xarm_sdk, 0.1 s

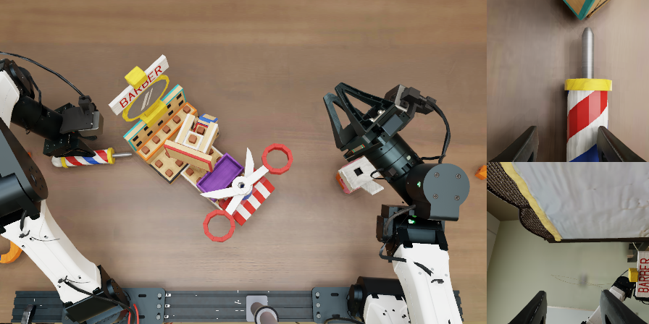R 301 -146 347, 72 66 20, 6 23 -97, 38. L 334 324 42, -11 -49 -86, -98 -9 18, 41. Camera 32 -2 896, 29 -1 -96, 0 -100 1
right.set_servo_cartesian([301.3, -146.5, 347.0, -78.4, 7.1, -45.9])
right.set_gripper_position(341)
left.set_servo_cartesian([333.9, 324.3, 42.1, 168.3, -28.1, -79.2])
left.set_gripper_position(363)

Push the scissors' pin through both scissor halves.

right.set_servo_cartesian([301.2, -146.5, 347.0, -78.4, 7.1, -46.0])
right.set_gripper_position(342)
left.set_servo_cartesian([318.9, 310.5, 31.2, 163.6, -28.1, -77.0])
left.set_gripper_position(373)
